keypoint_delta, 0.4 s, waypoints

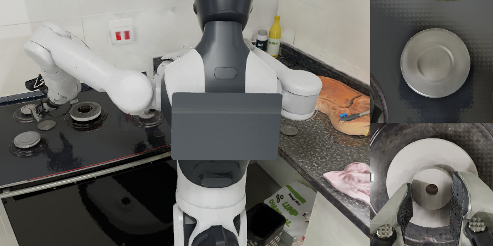R -165 839 1380, -44 88 14, 29 -1 96, 28. L -590 810 1317, -58 70 41, 61 3 80, 87. Camera 856, 0 55 84, 100 0 0

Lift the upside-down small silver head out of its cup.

R501454500507500528491500475 L500500500502500504497500497
